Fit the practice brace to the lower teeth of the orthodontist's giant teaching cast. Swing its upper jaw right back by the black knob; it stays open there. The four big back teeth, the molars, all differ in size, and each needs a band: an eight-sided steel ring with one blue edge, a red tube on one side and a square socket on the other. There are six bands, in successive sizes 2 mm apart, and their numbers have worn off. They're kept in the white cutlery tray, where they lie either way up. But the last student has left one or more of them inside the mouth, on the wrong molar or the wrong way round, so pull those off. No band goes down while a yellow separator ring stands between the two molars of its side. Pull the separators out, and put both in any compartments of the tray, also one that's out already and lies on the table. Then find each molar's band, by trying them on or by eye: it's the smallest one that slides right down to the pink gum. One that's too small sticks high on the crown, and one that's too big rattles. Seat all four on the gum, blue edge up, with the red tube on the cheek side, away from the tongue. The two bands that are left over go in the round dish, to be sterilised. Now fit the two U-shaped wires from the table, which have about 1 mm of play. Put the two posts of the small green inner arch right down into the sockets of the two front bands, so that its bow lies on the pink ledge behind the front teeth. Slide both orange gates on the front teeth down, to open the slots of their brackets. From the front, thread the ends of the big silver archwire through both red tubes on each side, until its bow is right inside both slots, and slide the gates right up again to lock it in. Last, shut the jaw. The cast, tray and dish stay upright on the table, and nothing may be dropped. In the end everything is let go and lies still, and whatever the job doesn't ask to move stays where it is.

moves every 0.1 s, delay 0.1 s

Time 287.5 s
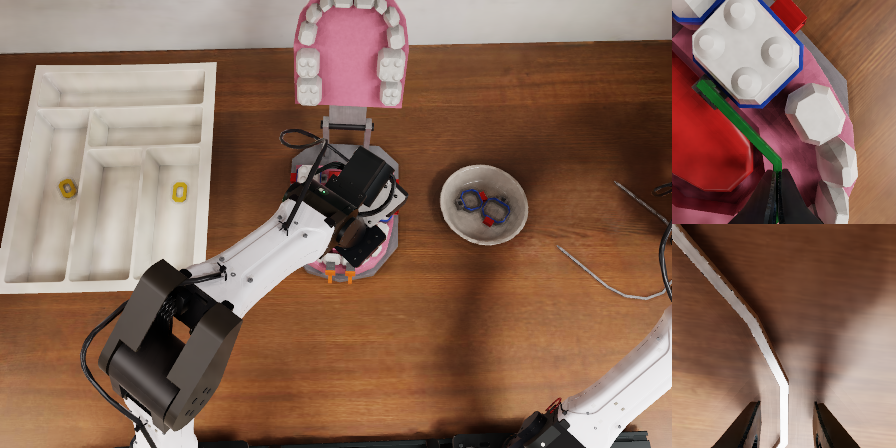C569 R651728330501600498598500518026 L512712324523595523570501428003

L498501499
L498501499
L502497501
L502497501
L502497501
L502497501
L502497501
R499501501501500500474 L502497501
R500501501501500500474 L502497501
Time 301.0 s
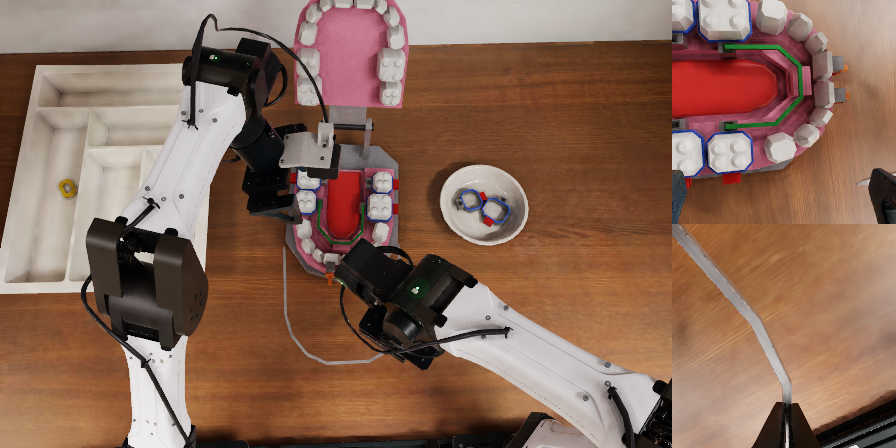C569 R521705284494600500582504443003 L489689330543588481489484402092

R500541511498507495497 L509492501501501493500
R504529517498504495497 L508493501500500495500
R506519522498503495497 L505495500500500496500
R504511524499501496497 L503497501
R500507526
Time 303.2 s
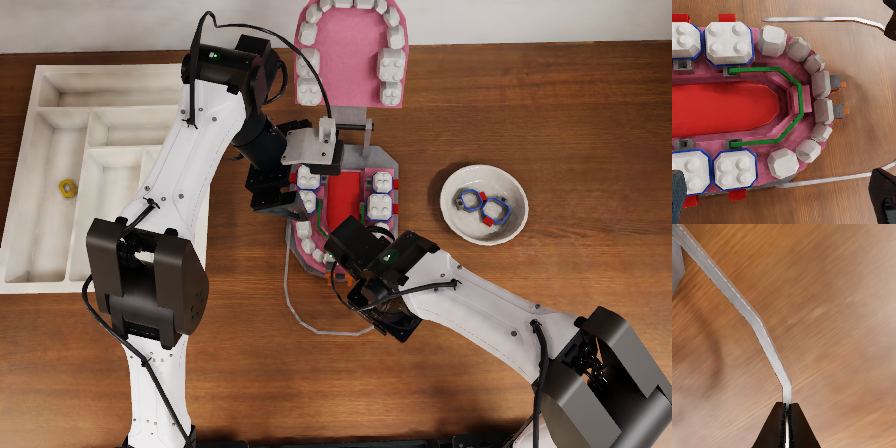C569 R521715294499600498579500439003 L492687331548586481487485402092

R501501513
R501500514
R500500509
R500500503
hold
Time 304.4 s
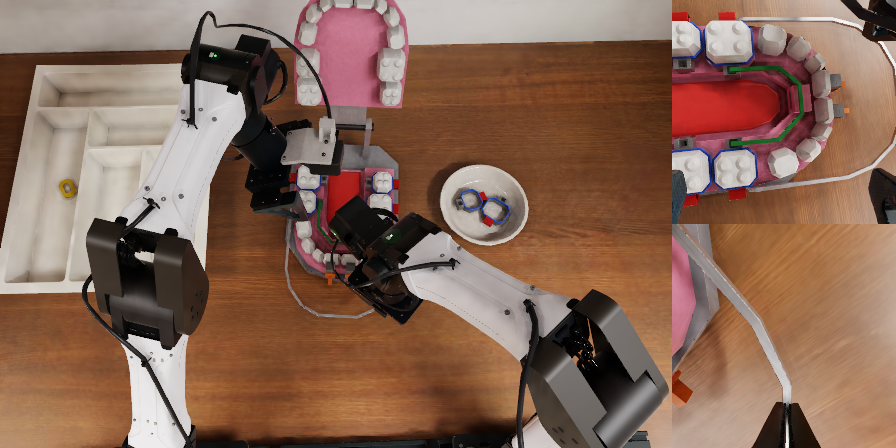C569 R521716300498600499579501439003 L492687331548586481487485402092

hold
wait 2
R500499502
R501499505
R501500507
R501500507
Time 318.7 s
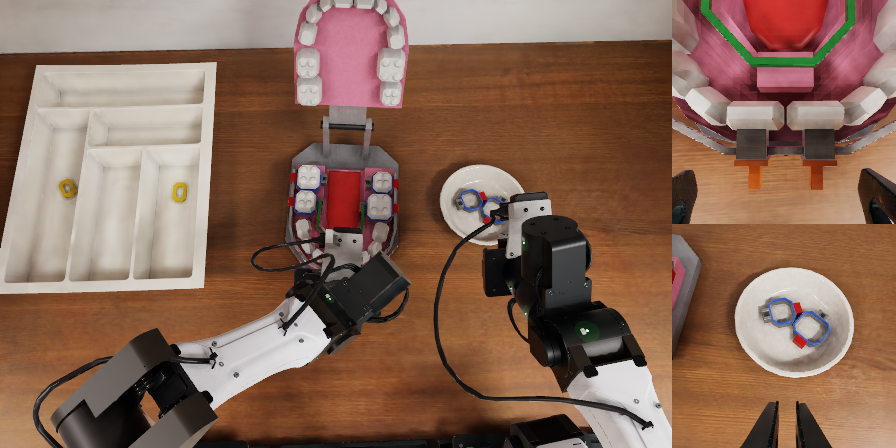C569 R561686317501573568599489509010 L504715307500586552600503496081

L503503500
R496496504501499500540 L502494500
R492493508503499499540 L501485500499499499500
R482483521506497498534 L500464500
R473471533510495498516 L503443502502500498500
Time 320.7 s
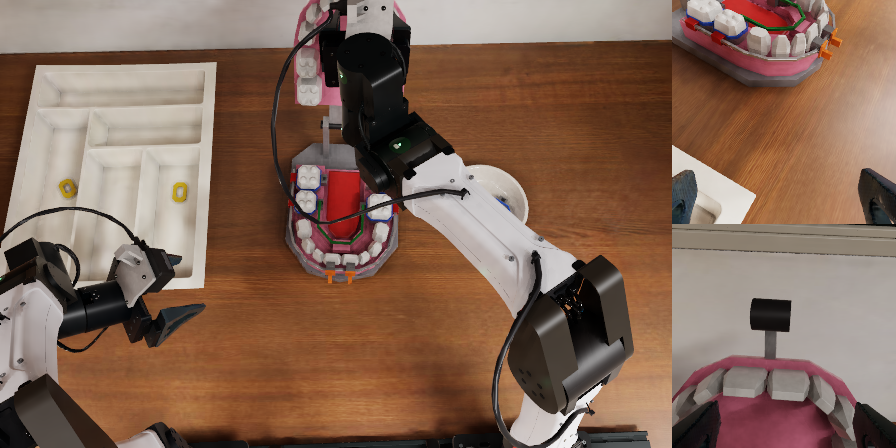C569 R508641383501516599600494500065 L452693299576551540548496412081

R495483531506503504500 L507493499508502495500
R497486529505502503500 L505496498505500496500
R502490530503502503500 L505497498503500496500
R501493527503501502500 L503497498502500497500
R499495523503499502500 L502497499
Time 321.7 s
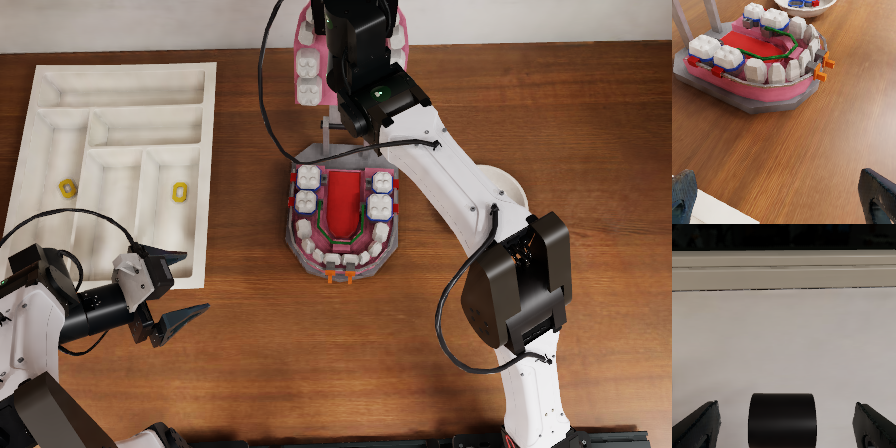C569 R507639398505512599600497496065 L454691299579545541546500411081

R497494502
R497495502
R498497501
hold
hold
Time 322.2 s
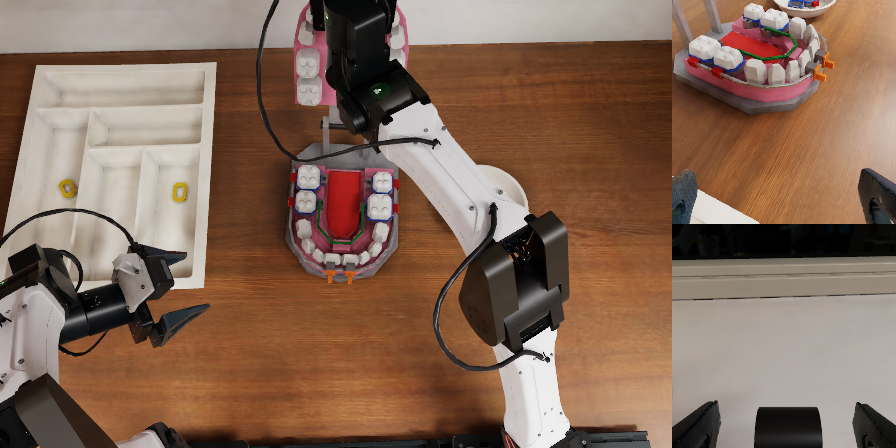C569 R507637399504510599600498496065 L454691299579545542546500411081

hold
R499500500500499500460
R499500500500499500460
R499500500500500500475
R499500500500499500492
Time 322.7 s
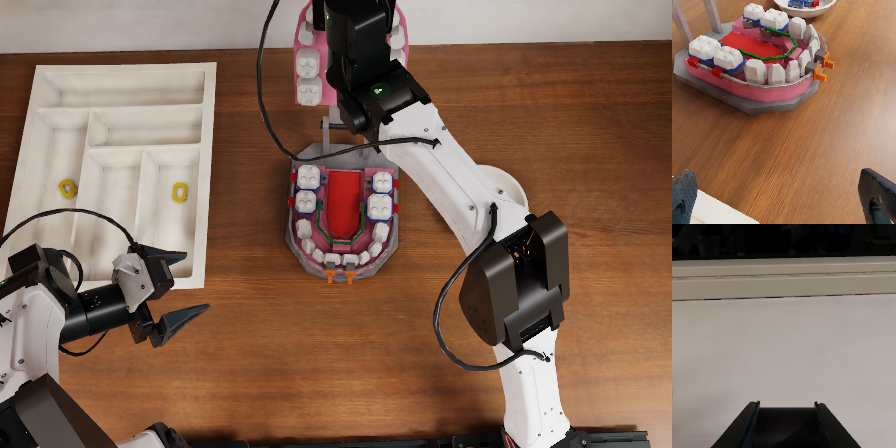C569 R507637399504510599600499496027 L454691299579545542546500411081

R499500500500499500492
R499500500500499500492
R498498493499499500490
R498496486497499500490
R498492467492499500490
R500487449489500500490
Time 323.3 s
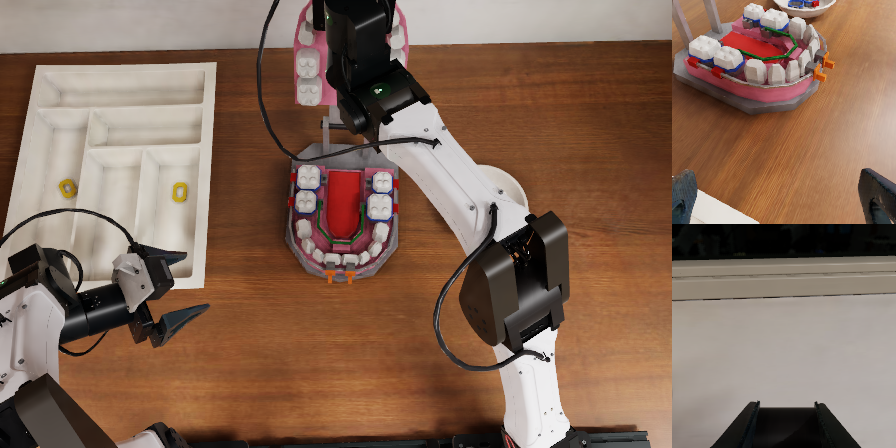C569 R507636395503515599600499497027 L454691299579545542546500411081

R499486434487500501490
R499491431486501501490
R499497430486501501490
R499501430486501501490
R499507430487501501490
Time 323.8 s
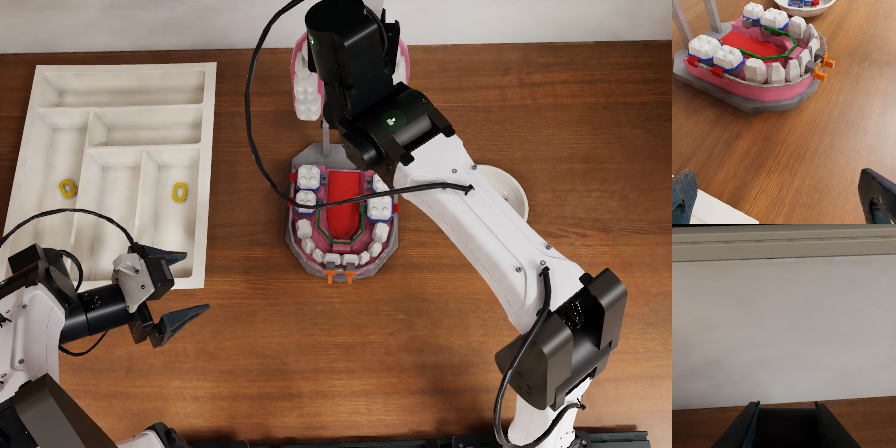C569 R506633371503533594600499497027 L454691299579545542546500411081

R499511430487501501490
R499517432488501501490
R499521434488501501490
R498527437488500501490
R498531439488500501490
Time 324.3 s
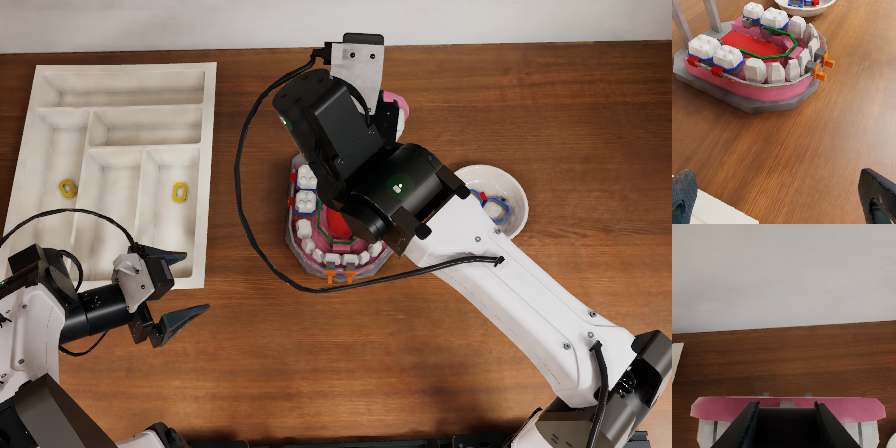C569 R505641344502552585600499498027 L454691299579545541546500411081

R498536443489500501490
R498540446489500501490
R499544452489500500490
R499548456488500500490
R499551461489500500490
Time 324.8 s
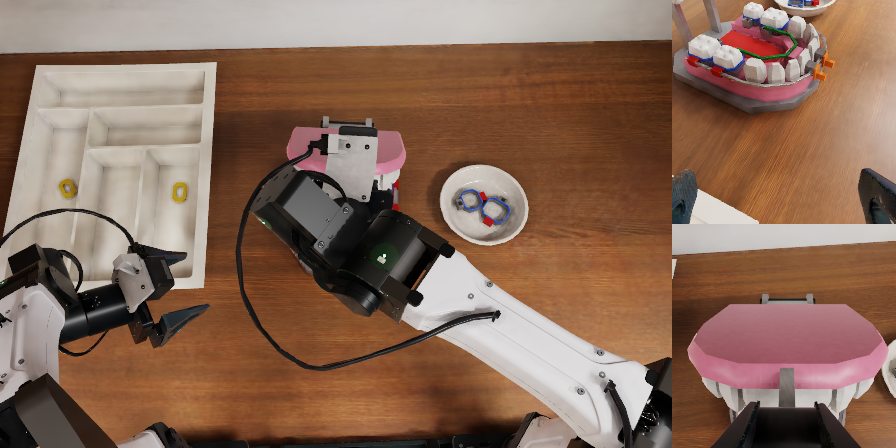C569 R504660322502568573600499498027 L454691299579545541546500411081

R499555465489500500490
R499556472489500500490
R500553478490500500490
R500547485492500500490
R500542489493500500490
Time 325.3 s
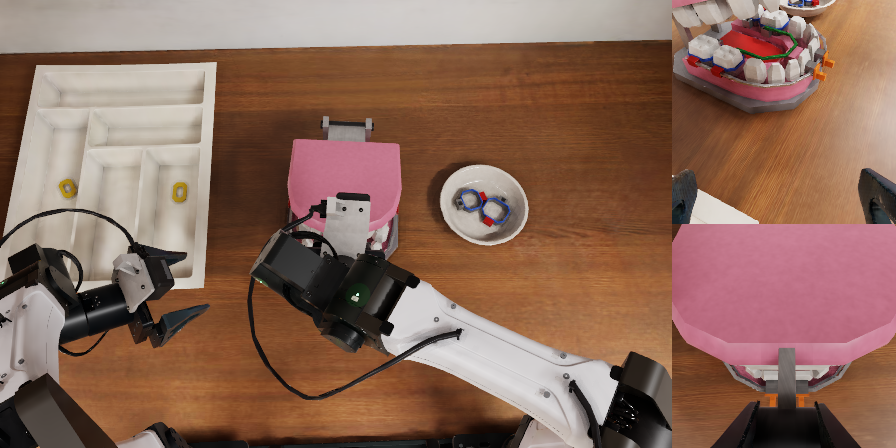C569 R503685310502582557600499498027 L454691299579545541546500411081

R501535493495500500490
R501531495496500500490
R501527497497500500490
R501523498497500500490
R501519499497500500490
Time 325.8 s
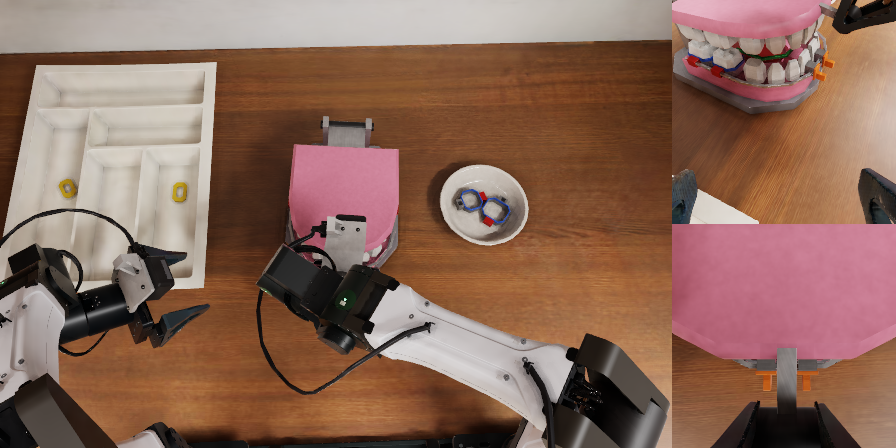C569 R503700308502587550600499498027 L454691299579545541546500411081

R502516500
R502509500
R502503500
R502502499
R502501500
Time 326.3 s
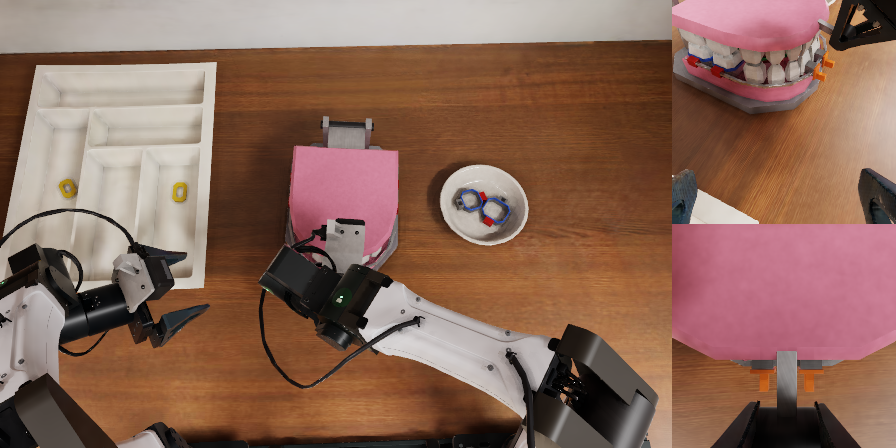C569 R503703308502588547600499498027 L454691299579545541546500411081

R502501500
R502501500
R502501500
R502501500
R502501500
R502502500
R502501500
R502502500
R502501500
R502502499501500499529
R502502500501500499529
R504502499501500499518
R505502498
R504500499
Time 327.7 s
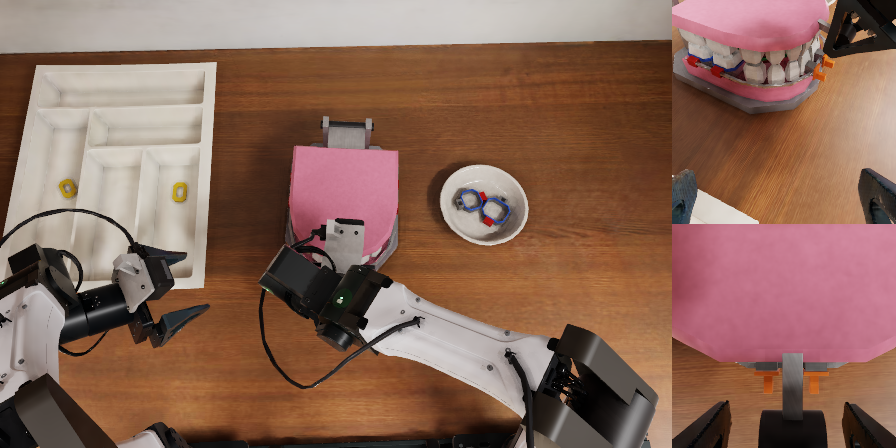C569 R503704308501588547600500498055 L454691299579545541546500411081

R502497500
R501492498
R500487495501499499500
R500472491
R497457490
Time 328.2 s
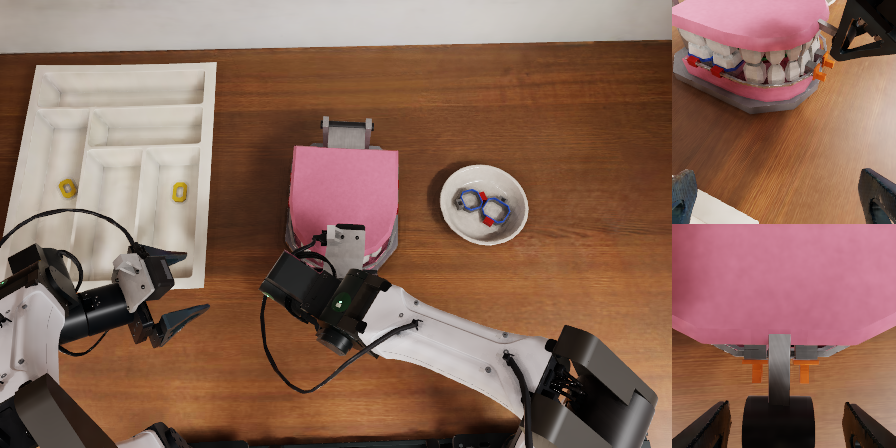C569 R505703304506589544600493500055 L454691299579545541546500411081

R492443491504501506500
R490439492505502508500
R492450494504502507500
R494463497504502506500
R496476500503502504500
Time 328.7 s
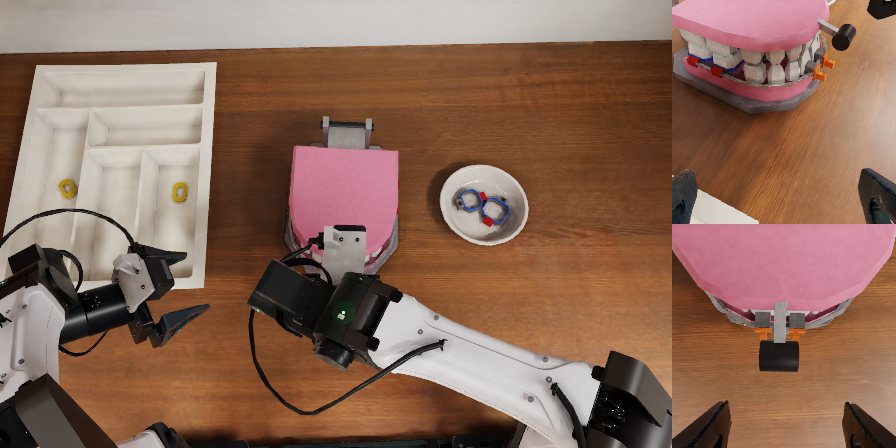C569 R503688300503589546600497500055 L454691299579545541546500411081

R497482502503502503500
R497484503503501504500
R497486503503501503500
R498487503502501503500
R498487503502501503500
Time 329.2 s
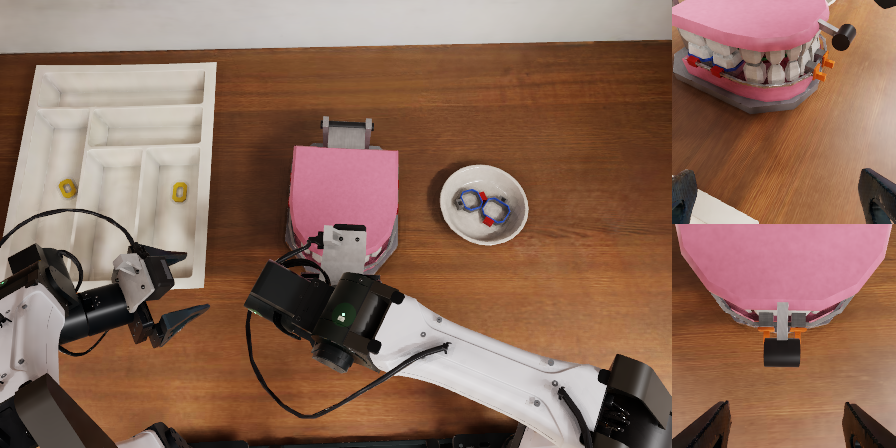C569 R503687299503589546600497499055 L454691299579545541546500411081

R498489503502501503500
R500492502
R500495501
R501498501
hold
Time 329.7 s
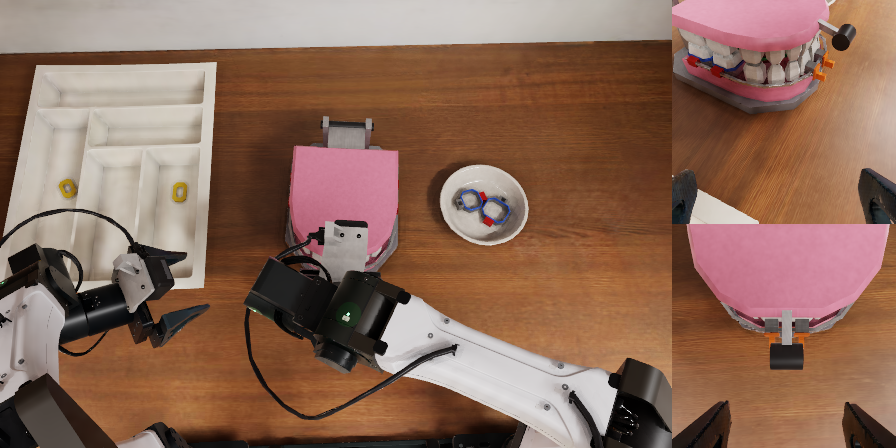C569 R503684300501588548600499498055 L454691299579545541546500411081

hold
hold
hold
hold
hold
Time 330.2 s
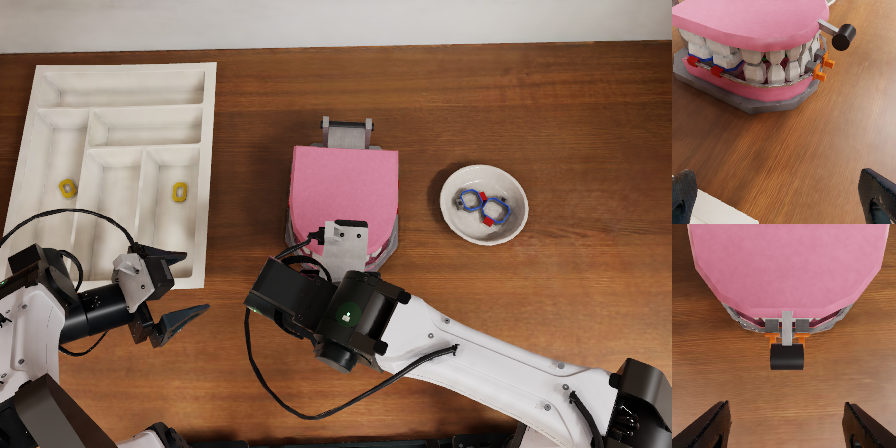C569 R503684300501588548600499498055 L454691299579545541546500411081

hold
hold
hold
hold
hold
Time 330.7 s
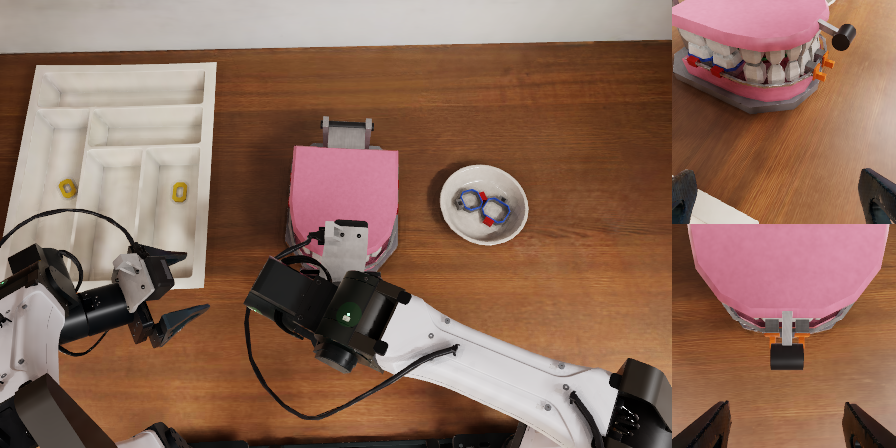C569 R503684300501588548600499498055 L454691299579545541546500411081

hold
hold
hold
hold
hold
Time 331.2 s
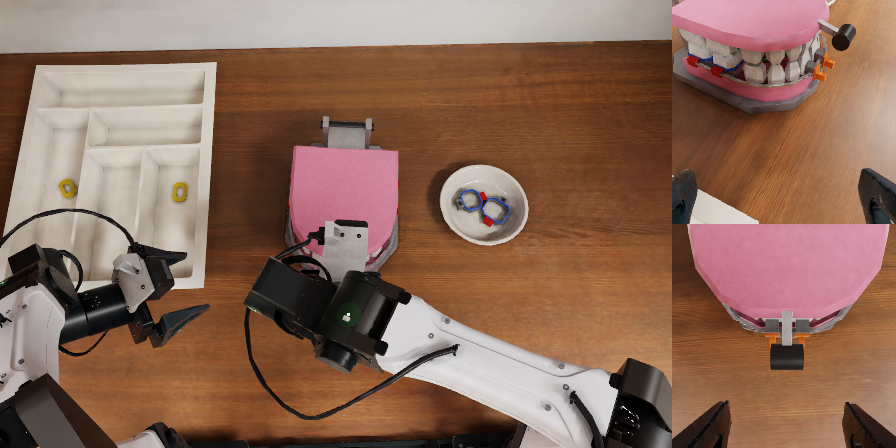C569 R503684300501588548600499498055 L454691299579545541546500411081

done
